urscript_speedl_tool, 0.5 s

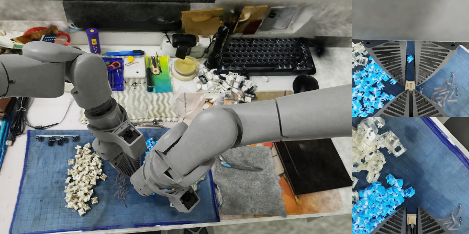R 5 744 229, -18 97 16, -69 -1 -73, 13. L -20 740 251, 31 91 -27, -66 0 -75, 2. Camera 764, 10 86 50, 99 -12 0

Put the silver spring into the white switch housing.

speedl(in_tool([0.000, 0.000, 0.000, 0.00, 0.00, 0.00]), a=5) # right
rq_move(237) # right
speedl(in_tool([0.001, -0.001, 0.000, 0.00, 0.00, -0.01]), a=5) # left
rq_move(240) # left
